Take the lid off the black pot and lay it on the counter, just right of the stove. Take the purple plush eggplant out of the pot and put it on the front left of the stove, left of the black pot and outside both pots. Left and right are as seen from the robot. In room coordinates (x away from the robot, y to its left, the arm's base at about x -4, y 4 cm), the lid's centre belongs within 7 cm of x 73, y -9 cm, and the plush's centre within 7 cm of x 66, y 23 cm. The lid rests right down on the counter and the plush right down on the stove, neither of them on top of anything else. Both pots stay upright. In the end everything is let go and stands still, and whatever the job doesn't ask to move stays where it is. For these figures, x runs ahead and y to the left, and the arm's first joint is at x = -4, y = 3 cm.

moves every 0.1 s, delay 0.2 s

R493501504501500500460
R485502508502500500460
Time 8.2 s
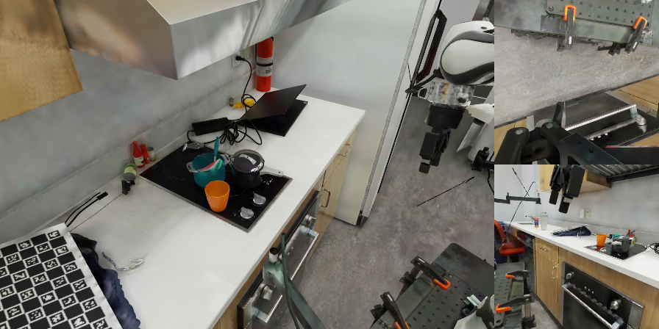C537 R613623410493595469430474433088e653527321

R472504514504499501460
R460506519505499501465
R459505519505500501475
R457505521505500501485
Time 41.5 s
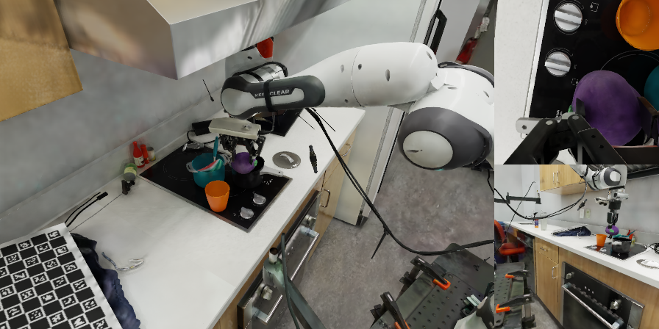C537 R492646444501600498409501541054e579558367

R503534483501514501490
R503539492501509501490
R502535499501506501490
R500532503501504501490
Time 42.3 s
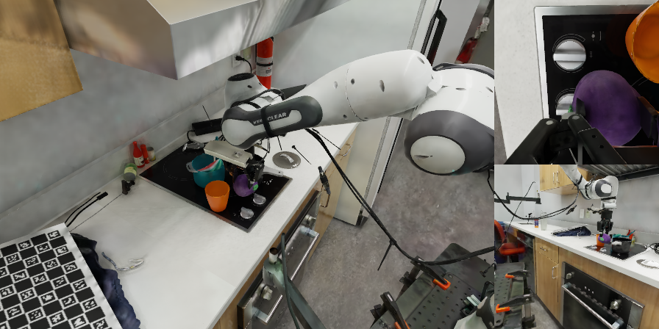C537 R493661438501600498416502555053e578558364

R495514504
R494514504
R494514504
R493515504
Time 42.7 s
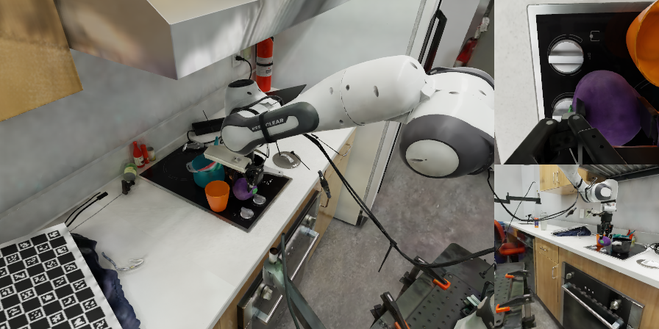C537 R492665439501600498417502555053e577559364

R492515504
R493512504
R492509504
R492507504
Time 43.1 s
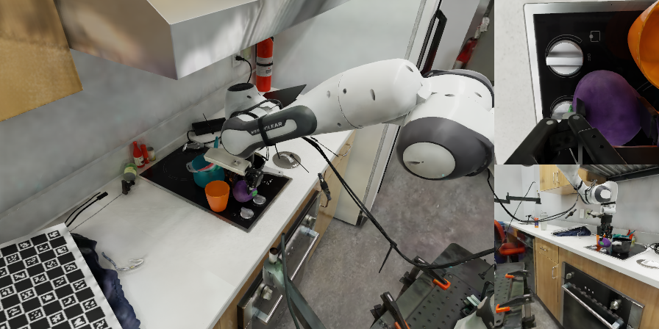C537 R492667439501600498417502556053e576560364

R492505504
R492505503
R492505503
R494505503
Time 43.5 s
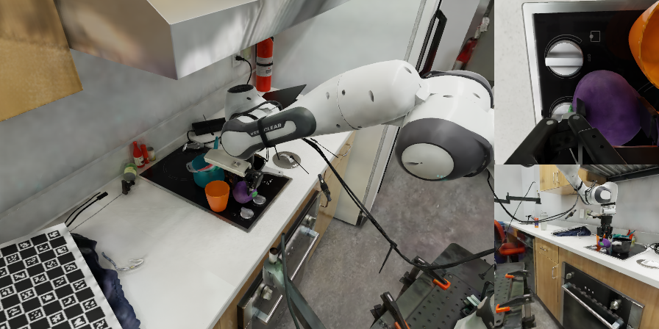C537 R492667439500600498417501556053e576561364

R496504503
R497502502
R499500502
hold
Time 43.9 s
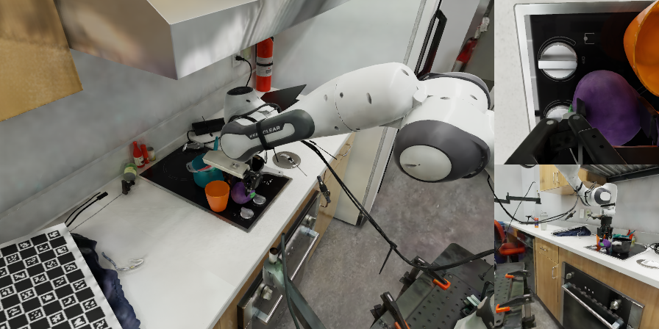C537 R491669439499600499417500555053e575561365

hold
R501500500500500500460
R502501499499500499460
R502501499499500499460
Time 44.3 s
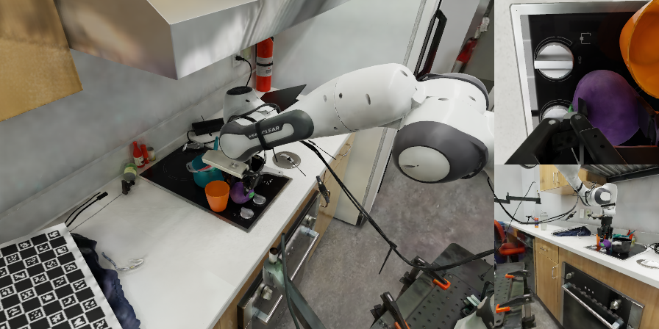C537 R490668440499600500417499555049e575562365

R502501499499500499460
R502501499
R501501499
R501501499
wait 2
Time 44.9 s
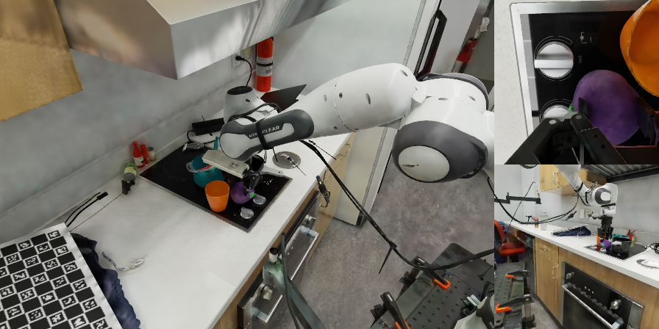C537 R490669440499600499417500556049e575562365

hold
hold
hold
R501500499501500500527
